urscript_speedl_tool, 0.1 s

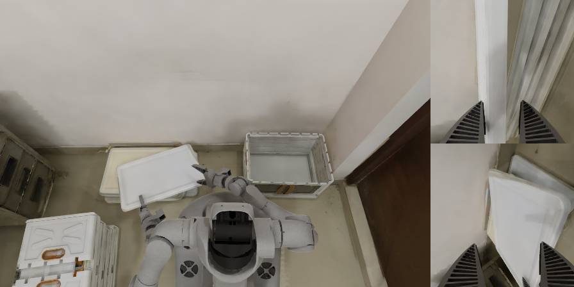R -136 1370 615, -71 55 44, 22 77 -60, 99. L -476 1516 501, -43 42 80, 15 91 -40, 58. Camera 1725, -1 86 51, 100 2 0

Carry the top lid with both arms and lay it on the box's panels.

speedl(in_tool([0.000, 0.000, 0.000, 0.00, 0.00, 0.00]), a=5) # right
rq_move(42) # right
speedl(in_tool([0.011, -0.032, -0.037, -0.13, -0.07, -0.05]), a=5) # left
rq_move(207) # left
